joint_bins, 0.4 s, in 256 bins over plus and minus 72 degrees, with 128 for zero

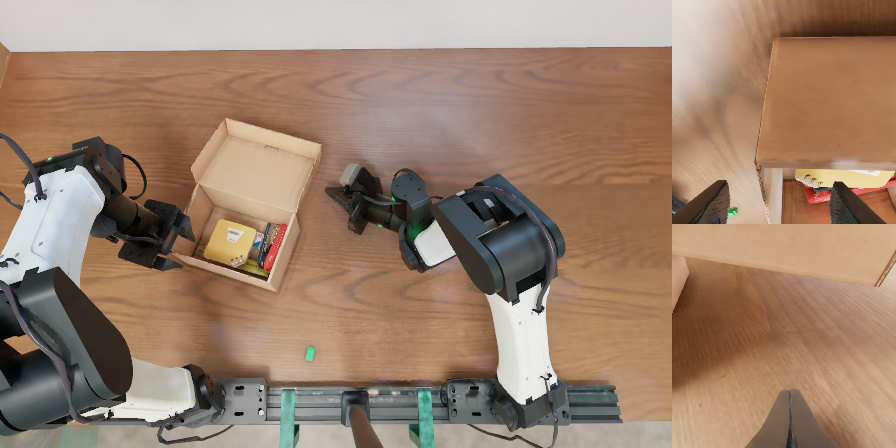R joints 27 134 47 68 -34 -10, 386 45 30, 45 85 -26, 88 -47 -2, 0. L joints 18 99 67 -71 15 -49, 246 300 104, -10 -29 -95, 95 -33 0, 48. Camera 65 33 785, 32 0 -95, 0 -100 0

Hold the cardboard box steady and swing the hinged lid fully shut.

128 128 128 128 128 128 0 128 128 128 128 128 128 131
